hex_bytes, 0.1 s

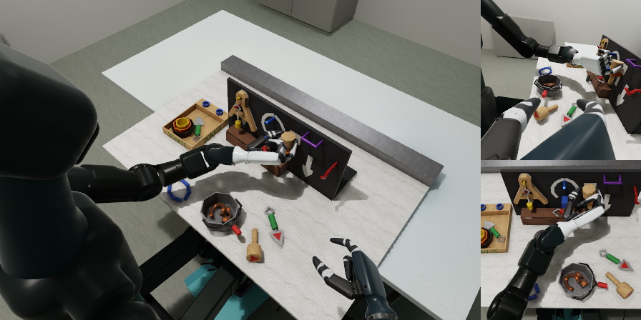R 184 685 311, -64 27 72, 72 -13 68, 49, tips -5 57 202, 1 120 199, -12 80 139, -35 88 135, -57 99 133. L 147 736 691, 66 -25 70, 73 1 -68, 41, tips -17 75 181, -7 169 173, 5 111 123, 28 117 119, 51 127 115. Camera 942, 0 77 63, 100 0 0

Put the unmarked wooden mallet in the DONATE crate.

8008008008008008006F080080080080080080080080080080080080080080080083E7FC8148028097FBFFF800800800800800800800800800800800800800800800
